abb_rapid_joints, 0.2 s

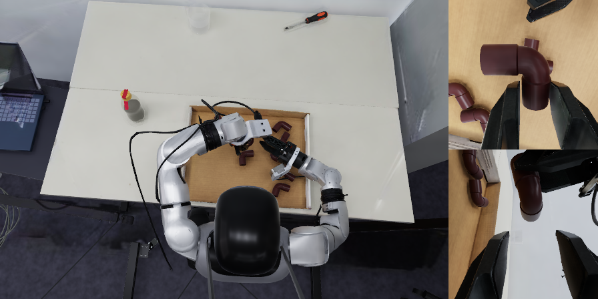R joints -21 -37 9 16 -56 -57 -8, 307 -65 119, 48 88 -2, 3 1 100, 37. L joints -107 31 -83 12 -74 72 -28, 291 -2 117, 5 -24 -97, -96 -28 2, 22. Camera -24 53 1003, 32 0 -95, 5 -100 2
T_ROB_R: MoveAbsJ [-20.6,-36.7,9.0,16.3,-56.0,-57.4,-8.2], vmax, fine, tool0;
T_ROB_R: g_MoveTo 37.4;
T_ROB_L: MoveAbsJ [-106.7,30.9,-82.8,12.2,-74.1,71.9,-28.1], vmax, fine, tool0;
T_ROB_L: g_MoveTo 22.1;

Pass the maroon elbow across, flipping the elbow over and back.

T_ROB_R: MoveAbsJ [-22.5,-35.0,10.1,18.9,-57.4,-57.8,-10.3], vmax, fine, tool0;
T_ROB_R: g_MoveTo 38.0;
T_ROB_L: g_MoveTo 10.1;
